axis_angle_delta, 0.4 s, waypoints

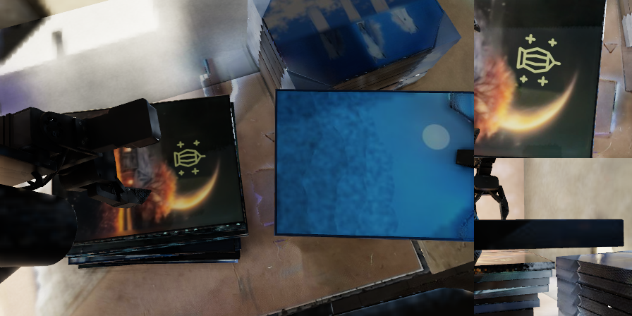R 290 -366 269, 40 92 -3, 0 -3 -100, 21. L 346 179 297, 7 -29 -95, -100 -9 -5, 78. Camera 169 42 923, 26 -4 -96, -14 -99 0

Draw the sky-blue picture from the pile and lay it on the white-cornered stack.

right position: 4.7 1.3 0.2; rotation: 0.06 -0.03 -1.00 17.2; gripper: 0.0
left position: 0.0 0.0 0.0; rotation: -0.44 -0.89 -0.15 0.1; gripper: 7.7
